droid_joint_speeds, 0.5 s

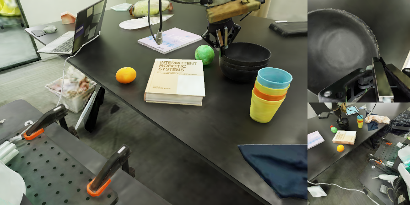R joints 3 50 -5 -88 -11 146 -36, 740 -38 99, 16 -16 -97, -69 69 -22, 4. Camera 54 -310 410, 61 53 -60, 64 -77 -3

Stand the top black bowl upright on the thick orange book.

[0.00, -0.22, 0.02, -0.05, 0.01, -0.17, -0.03, 1.00]
